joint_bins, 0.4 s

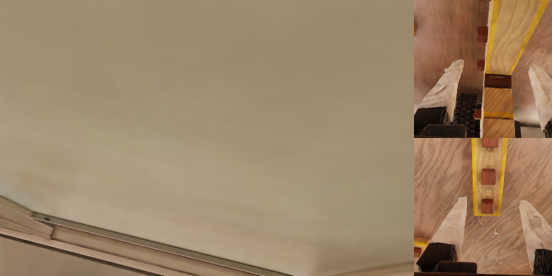R joints 20 130 -18 -73 -21 155, 77 -263 72, -15 -10 -98, -61 79 1, 50. L joints -55 143 -97 14 33 -52, 78 -48 81, -34 -2 -94, 4 -100 0, 60. Camera 521 97 952, -45 -9 -89, -19 98 0

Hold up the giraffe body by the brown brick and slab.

128 128 128 128 128 128 125 131 142 108 138 127 132 156
